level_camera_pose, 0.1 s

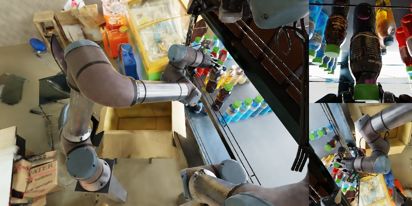R 175 278 497, 6 86 50, -100 2 8, 87. L 358 609 670, 85 45 28, -30 -3 95, 40. Camera 932, 2 82 57, 100 -3 0
R544569374506586550400502508087 L590652417585545528470497595040

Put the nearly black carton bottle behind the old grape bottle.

L595653419586544527471497596000
